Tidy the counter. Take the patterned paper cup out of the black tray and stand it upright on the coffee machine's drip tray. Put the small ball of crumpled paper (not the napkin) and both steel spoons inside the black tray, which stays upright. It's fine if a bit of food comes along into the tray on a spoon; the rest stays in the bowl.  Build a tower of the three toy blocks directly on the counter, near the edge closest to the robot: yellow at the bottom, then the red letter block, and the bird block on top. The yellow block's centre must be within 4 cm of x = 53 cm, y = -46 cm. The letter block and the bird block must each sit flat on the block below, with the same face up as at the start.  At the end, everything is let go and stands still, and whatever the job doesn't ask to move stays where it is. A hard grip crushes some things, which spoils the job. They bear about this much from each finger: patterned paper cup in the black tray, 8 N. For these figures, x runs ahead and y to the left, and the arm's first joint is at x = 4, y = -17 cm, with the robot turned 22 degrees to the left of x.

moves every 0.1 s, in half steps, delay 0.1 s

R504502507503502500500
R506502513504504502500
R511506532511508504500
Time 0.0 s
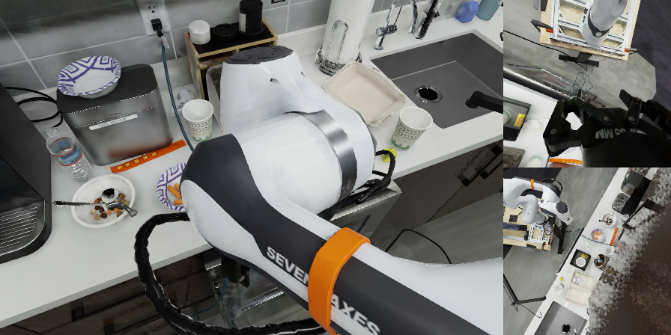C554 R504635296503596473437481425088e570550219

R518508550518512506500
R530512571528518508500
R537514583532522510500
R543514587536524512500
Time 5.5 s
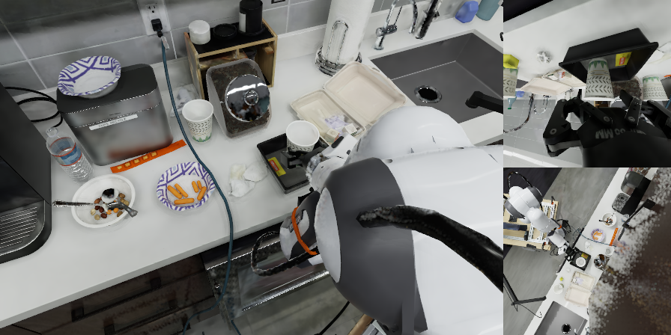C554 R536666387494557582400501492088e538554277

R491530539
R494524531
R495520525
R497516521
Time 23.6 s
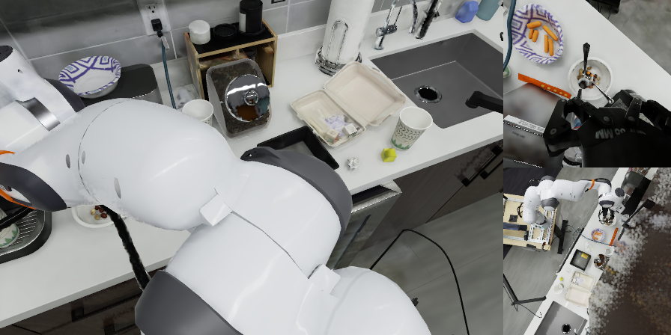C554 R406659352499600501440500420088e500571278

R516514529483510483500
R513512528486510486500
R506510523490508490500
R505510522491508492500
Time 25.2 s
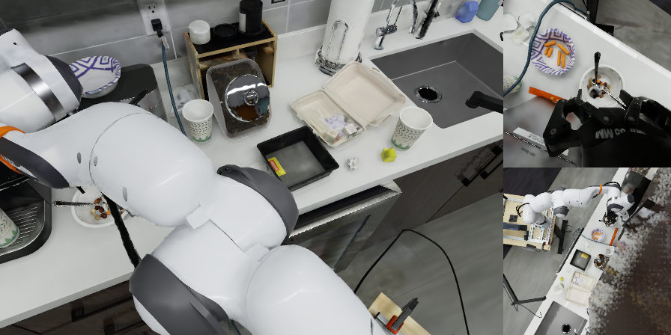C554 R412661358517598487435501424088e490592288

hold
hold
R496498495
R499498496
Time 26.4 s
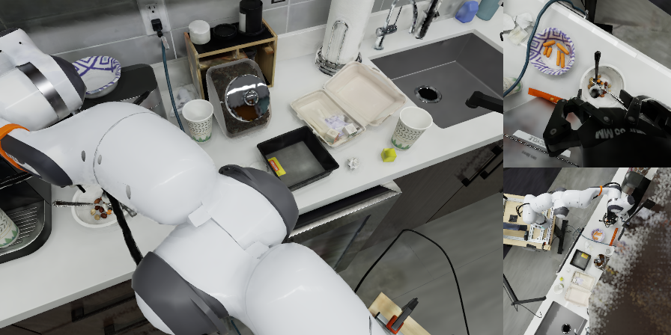C554 R412662358516598486434500425088e490593289

R505514496500498500460
R509530492500498500460
R511544491500496500460
R514556489501496502468
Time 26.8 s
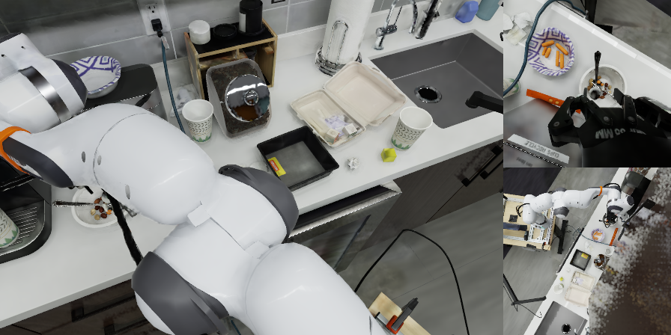C554 R412664358517598486434500425061e491593289

R517560486501496502477
R519554485501496502487
R520544486
R517526489
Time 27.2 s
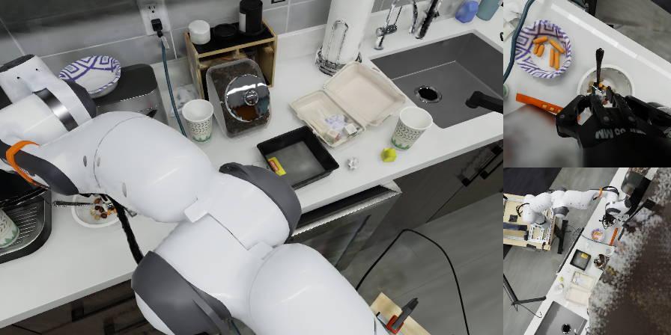C554 R414674356517597485434500425033e491591288

R514518491
R511514494
R509512495
R509514498
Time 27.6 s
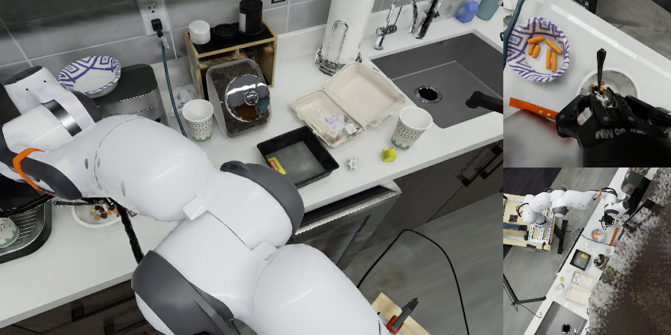C554 R415679355517597485434500425033e492590288

R509512498
R507512499
R507510499
R507506499
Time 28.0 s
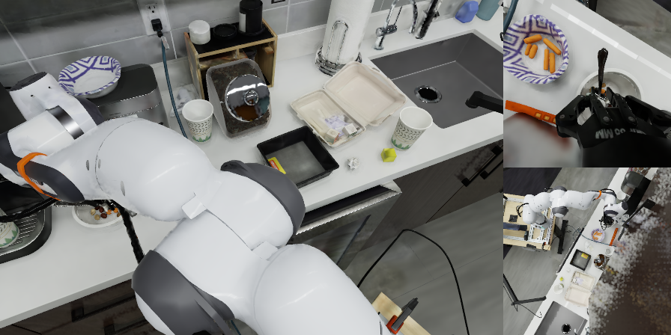C554 R416682354517597485434500425033e492589288

R506502501
R506496501
R503494500
R503492500503496503500
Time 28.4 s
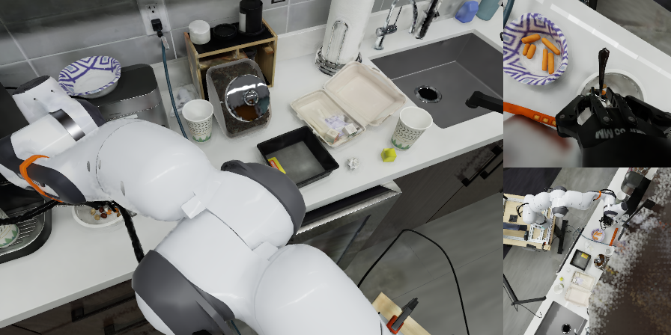C554 R416683354517597485434500425033e492589288

R501492502503496503500
R504494502
R504496502
hold
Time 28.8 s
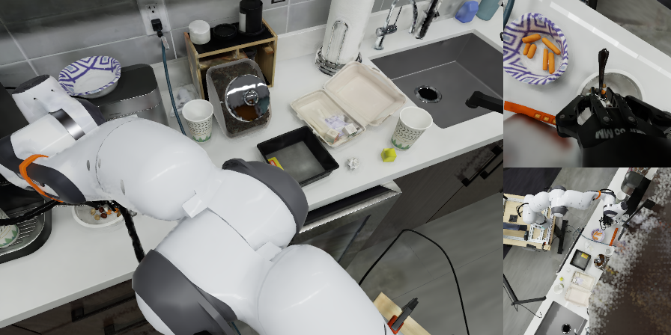C554 R416682354516598486434500425033e493588287

hold
hold
hold
hold
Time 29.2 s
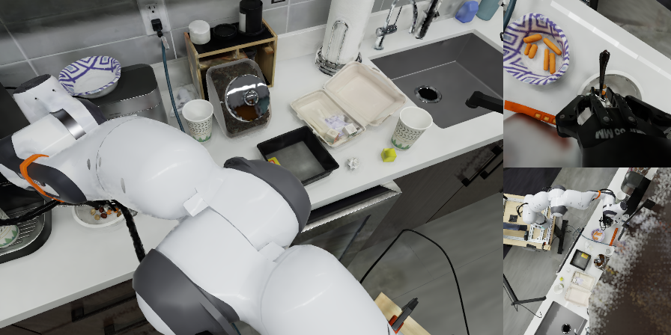C554 R416682354516598486435500424033e493586287

hold
hold
R498500501502500499467
R498500501502500499467
R498500501502500499470
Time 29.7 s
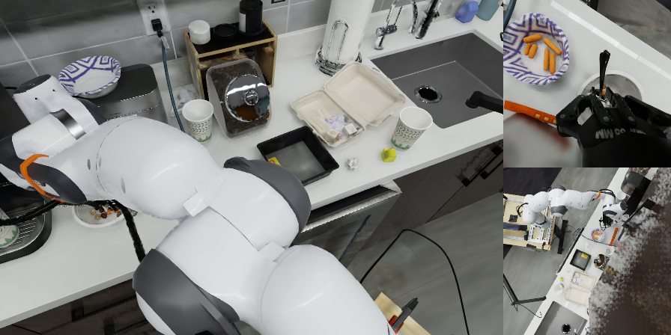C554 R416682354516598486435500424026e493586287

R498500501502500499480
R498494501502500499489
R498490501502500499494
R500472503502500499494
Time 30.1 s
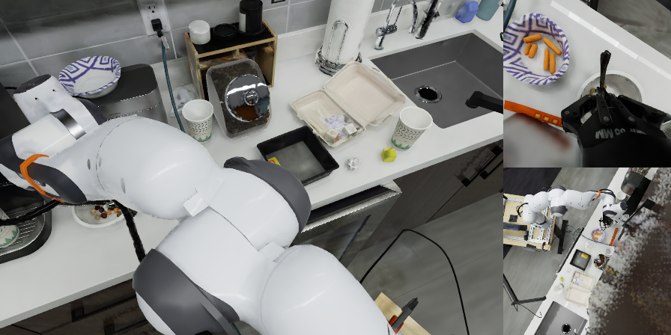C554 R416682354516598486435500424007e493586287

R503456503502500499494
R522420508500498500494
R542390510
R568394517501496502494
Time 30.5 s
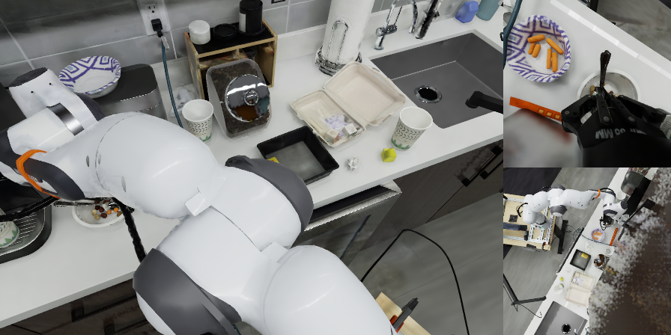C554 R416677355515598487435500424007e494584286

R586408520503494503494
R596432517501494502494
R604454513503492503494
R602468514504490505494
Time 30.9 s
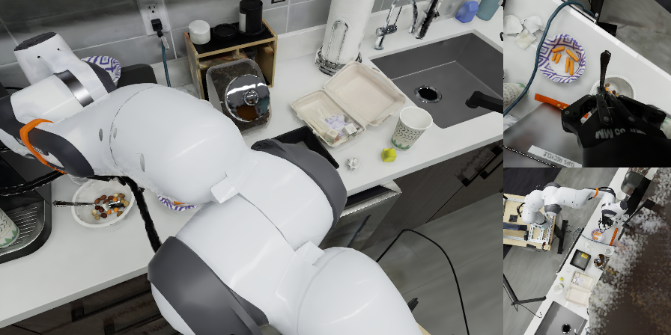C554 R426663360512599489437499422007e501575285

R604476513505490506494
R607482513505490506494
R608486515505490506494
R605488515506490508494
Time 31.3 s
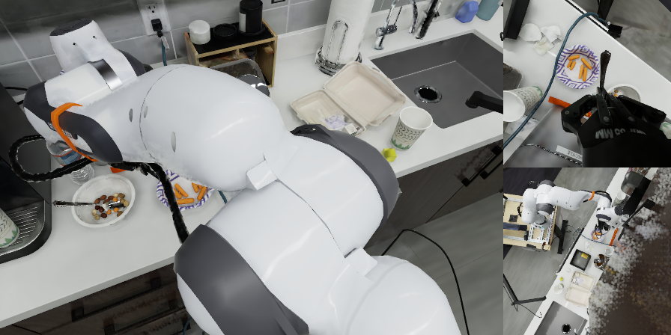C554 R439659364510599491441499420007e510567282

R604494513505490509494
R602500514505492509494
R601504513505492509494
R598506512505492512494
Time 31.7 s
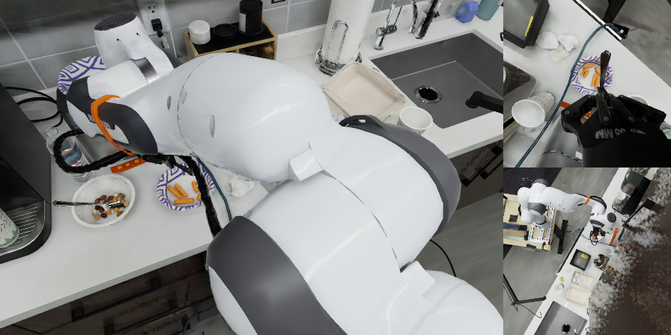C554 R454659369507600494444499417007e517561279

R597506514505492512494
R593506512505492512494
R591504513503492513494
R588504513503492516494
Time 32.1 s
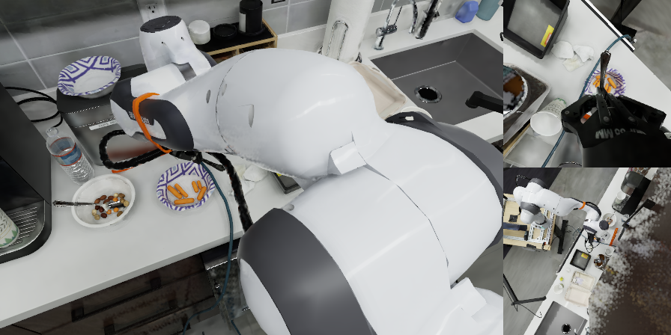C554 R469661373504600498449500414007e524557276

R585504515503492516494
R586502517503492516494
R585502518504492515494
R582502518504492515494
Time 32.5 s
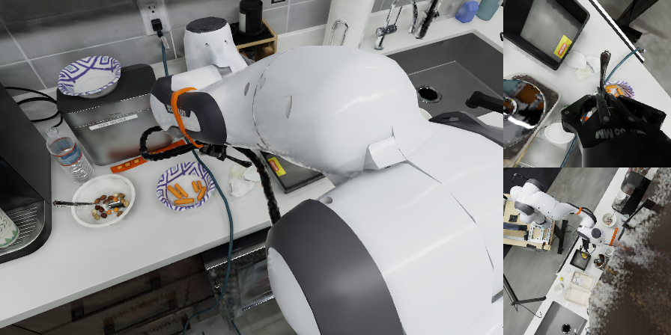C554 R483663377500600500453499412007e529554275

R582502518504494515494
R583504519504494515494
R582502521504492515494
R582506524506492516494
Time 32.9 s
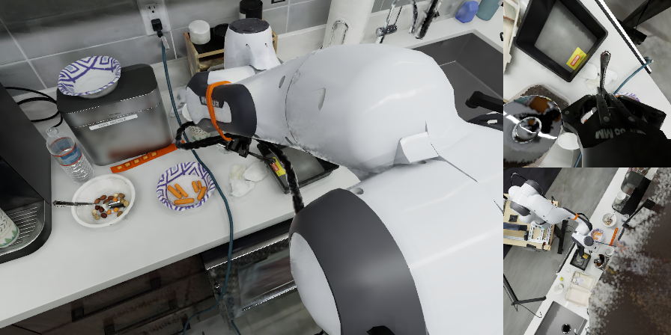C554 R498665381496600501456499410007e533553274

R582506524506492516494
R580508525506492516494
R580512525506492516494
R577516527507494515494
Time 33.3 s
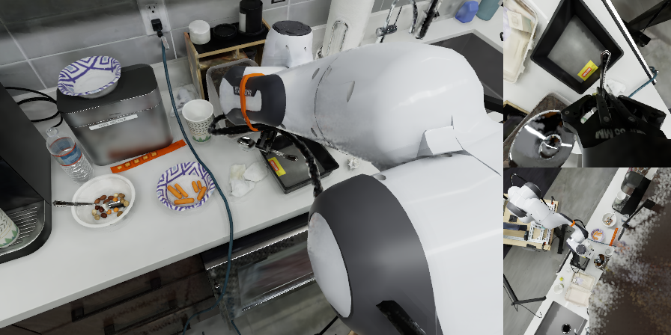C554 R511667384490599503461499408007e537553275

R577520530506494513494
R572534531506494513494
R569548534506492513494
R552548532505494512494
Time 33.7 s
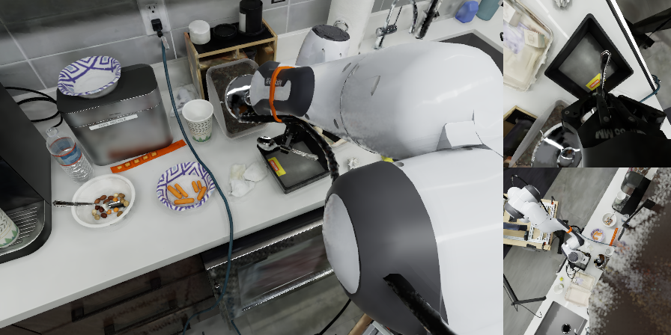C554 R524670387485599505464499407007e540554276

R534558529504496507494
R518558524504498507494
R503550523502500506494
R498546520502500506494
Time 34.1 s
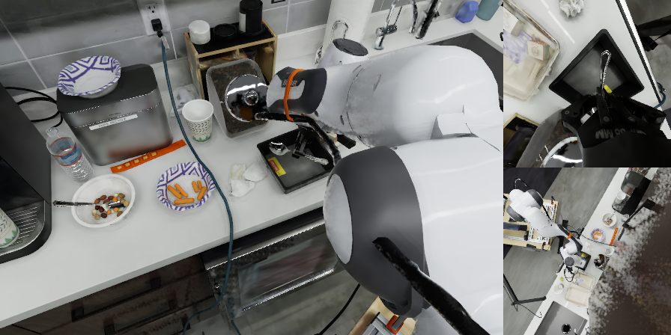C554 R531677389483598505467499406007e541556281

R495540519
R494534518504502505494
R494528518504502505494
R493522516502502506494
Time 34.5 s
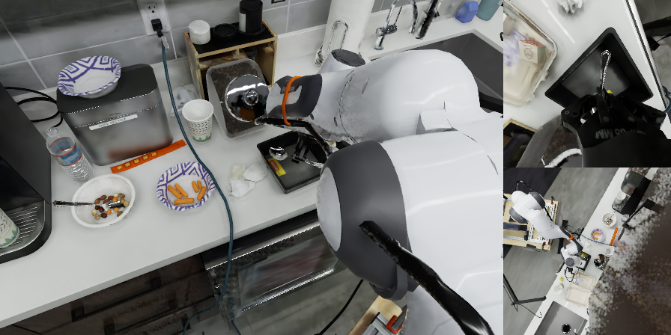C554 R532683389483598505467500405007e540558284

R493520514502502506494
R494520515502502506494
R494522515
R494522515
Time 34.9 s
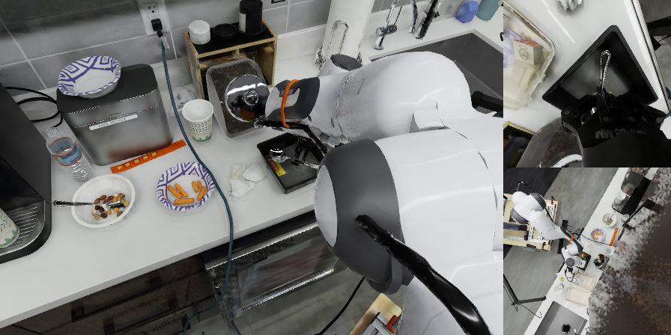C554 R532686389483598505467499405007e540559285

R493516514
R493510514
R493506514
R493504514
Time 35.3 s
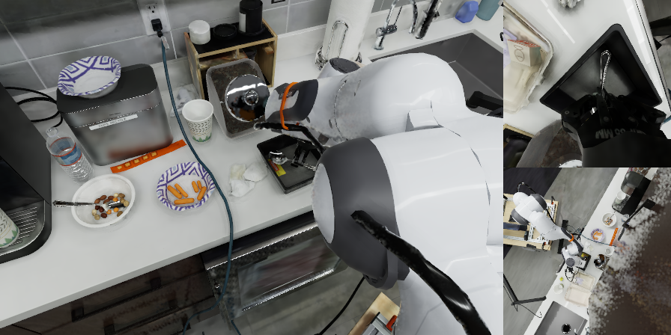C554 R532688389483598505467499405007e540559286

R493504514
R495504512
R496502511
R498502510
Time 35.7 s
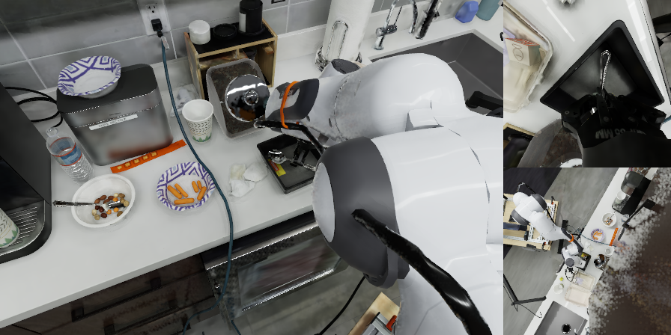C554 R531688390481598506467500406007e540560286

R499500508
R499500506
hold
hold
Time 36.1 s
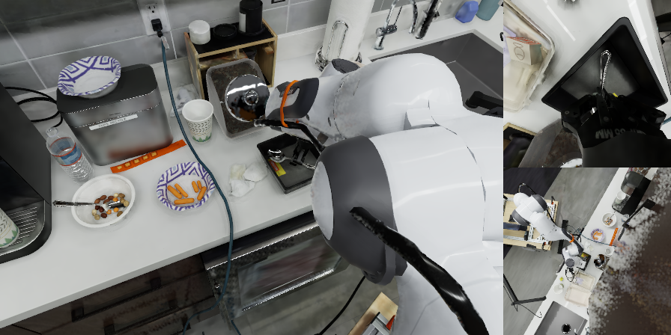C554 R531688391480598507466500406007e540560287

hold
hold
hold
R500498497500500500527
R500498497500500500527
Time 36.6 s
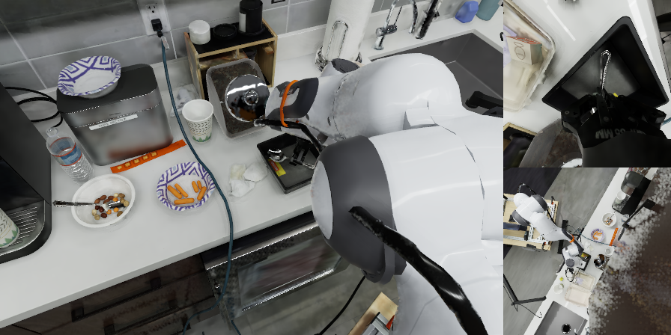C554 R531688391480598507466500406007e540560287

R500498497500500500526
R500498497500500500516
R500494497500500500507
R502488496
